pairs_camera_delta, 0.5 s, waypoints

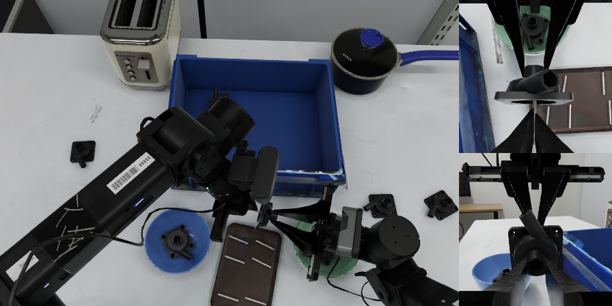R 85 114 637, -96 -28 6, 28 -86 43, 17. L 36 93 627, 47 51 72, -27 86 -43, 1. Camera 776, 0 -44 -90

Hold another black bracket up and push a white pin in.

R: position x=+0 y=+0 z=+0 rotation rx=-0.4 ry=+0.4 rz=+0.1 grip=-17 | L: position x=+1 y=+0 z=+0 rotation rx=-0.5 ry=+0.6 rz=+0.0 grip=+62
